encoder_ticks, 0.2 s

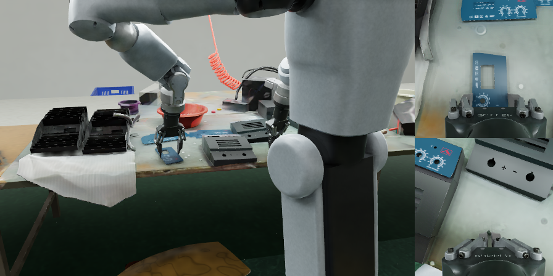R joints 29 57 -110 114 145 2 45, 380 -145 11, 25 3 -97, 9 -100 0, 7. L joints -11 -42 81 -94 -131 27 -46, 509 197 11, 28 -3 -96, -12 -99 0, 61. Camera -522 625 449, 82 -46 -32, -49 -87 0
2380,2701,797,3349,3695,2074,2564,7,1927,1565,2973,976,561,2353,1528,61

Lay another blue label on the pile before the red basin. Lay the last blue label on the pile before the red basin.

2380,2703,798,3349,3696,2074,2566,0,1928,1566,2973,974,564,2352,1529,55
